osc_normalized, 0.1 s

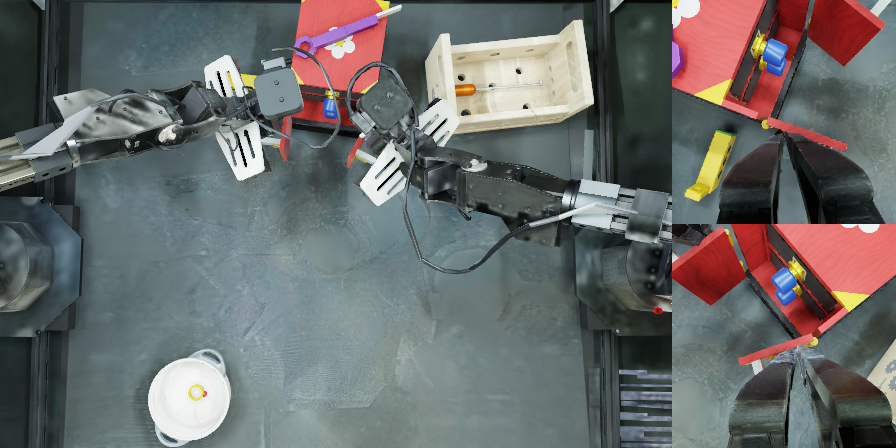R 174 -58 142, 43 46 -77, 71 -70 -1, 0. L 196 71 132, 17 -54 -82, -96 -29 0, 0. Camera 3 4 952, 7 -2 -100, 0 -100 2

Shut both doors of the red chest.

[0.006, 0.022, -0.001, 0.031, -0.029, 0.000, 1.00, -0.006, -0.020, -0.001, -0.045, -0.009, -0.003, 1.00]
